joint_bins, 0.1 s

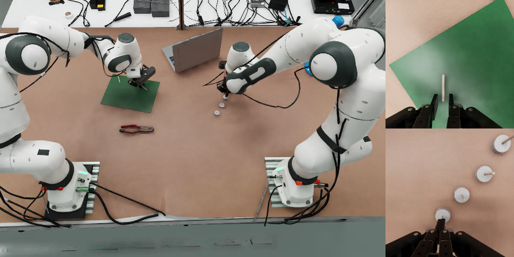R joints 14 20 18 -134 -11 153 42, 436 -248 46, -1 0 -100, -1 -100 0, 3. L joints 0 38 -28 -114 32 145 82, 527 234 15, 0 0 -100, -73 69 0, 22. Camera -222 -25 1076, 40 -3 -91, -3 -100 2

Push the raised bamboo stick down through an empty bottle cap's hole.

128 129 128 128 128 129 128 0 128 128 128 128 128 128 128 60
